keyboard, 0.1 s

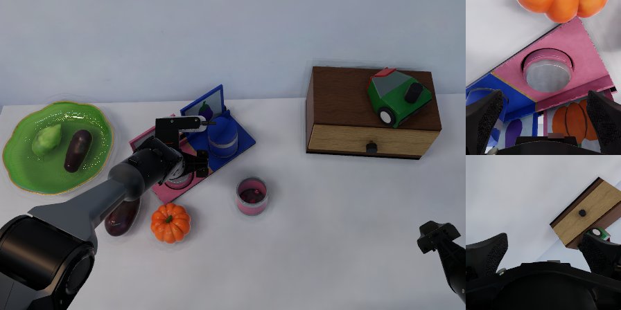R 325 660 193, 9 75 66, -64 -47 61, 98. L -136 793 426, 0 90 44, -100 1 -2, 93. Camera 855, -2 87 49, 100 2 0

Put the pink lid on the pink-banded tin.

L> x1
